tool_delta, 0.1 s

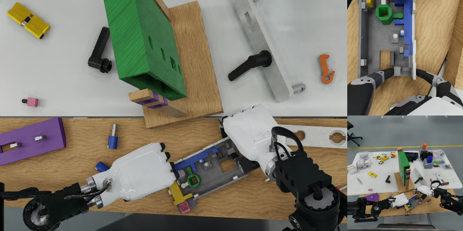R -70 835 12, -39 90 -18, -43 -1 90, 31, tips -3 110 204, -4 161 211, -13 120 143, -34 125 144, -52 130 146. L -182 833 -58, 27 96 -12, 88 -19 43, 17, tips 11 117 205, 12 155 209, 20 119 144, 41 125 145, 59 131 146. Camera 859, -21 97 8, 98 21 0

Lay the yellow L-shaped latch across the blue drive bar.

R500500500500500500469t500500500i500500500 L500500500501500500506i500500500m500500500
